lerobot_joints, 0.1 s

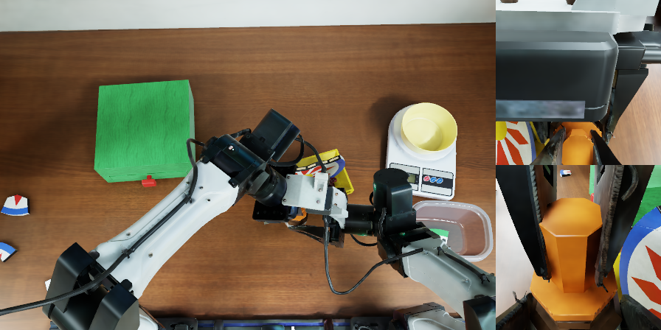R joints 12 77 18 18 -61 -36, 220 -48 115, 17 93 -32, 98 -18 -1, 47. L joints -41 94 77 -55 29 57, 221 -43 171, -12 -54 -84, -98 18 2, 18. Camera 28 40 906, 35 1 -94, -1 -100 -1
{"right_j1.pos": 11.8, "right_j2.pos": 77.4, "right_j3.pos": 18.3, "right_j4.pos": 18.2, "right_j5.pos": -60.8, "right_j6.pos": -36.4, "right_grip.pos": 49, "left_j1.pos": -40.6, "left_j2.pos": 94.0, "left_j3.pos": 76.5, "left_j4.pos": -55.1, "left_j5.pos": 28.7, "left_j6.pos": 56.8, "left_grip.pos": 18}

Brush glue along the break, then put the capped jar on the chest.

{"right_j1.pos": 11.8, "right_j2.pos": 77.5, "right_j3.pos": 18.7, "right_j4.pos": 18.2, "right_j5.pos": -61.5, "right_j6.pos": -36.7, "right_grip.pos": 38, "left_j1.pos": -40.7, "left_j2.pos": 93.6, "left_j3.pos": 74.4, "left_j4.pos": -53.0, "left_j5.pos": 28.4, "left_j6.pos": 56.7, "left_grip.pos": 5}
